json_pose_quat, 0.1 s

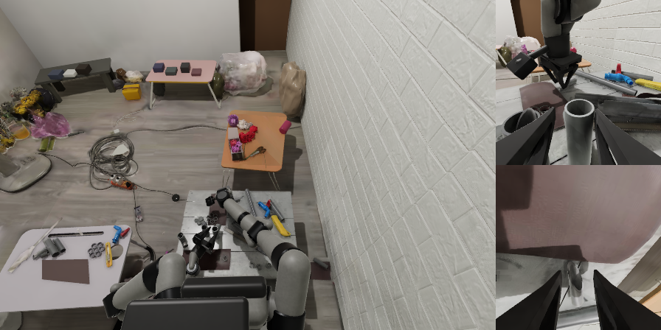R 571 53 22, 21 -10 -97, 94 29 18, 34. L 371 121 77, 84 -54 1, -54 -84 -2, 41. Camera -119 -55 1183, 63 0 -77, -2 -100 -1
{"right": {"position": [0.571, 0.053, 0.022], "rotation": [0.117, 0.597, 0.793, 0.024], "gripper": 0.034}, "left": {"position": [0.371, 0.121, 0.077], "rotation": [0.195, 0.672, -0.203, 0.685], "gripper": 0.041}}

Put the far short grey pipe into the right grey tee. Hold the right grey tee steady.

{"right": {"position": [0.569, 0.058, 0.014], "rotation": [0.115, 0.591, 0.798, 0.024]}, "left": {"position": [0.371, 0.115, 0.069], "rotation": [0.200, 0.679, -0.201, 0.677]}}
